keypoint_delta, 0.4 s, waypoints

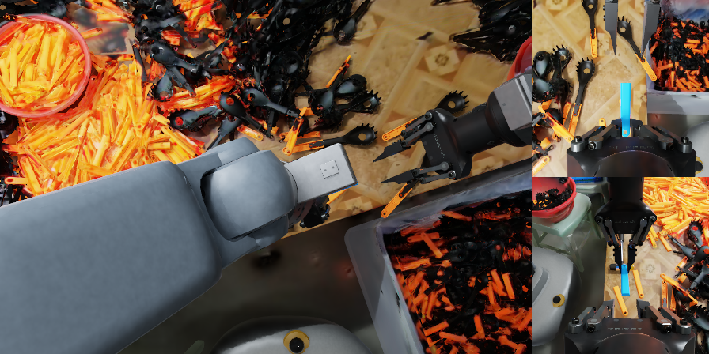R 171 568 107, -53 83 -17, -31 0 95, 30. L 90 624 82, 38 91 13, 33 0 -94, 12. Camera 736, 0 99 17, 100 0 0

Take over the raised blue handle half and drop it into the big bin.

R471523496503499493497498501 L500500500496500511504500489
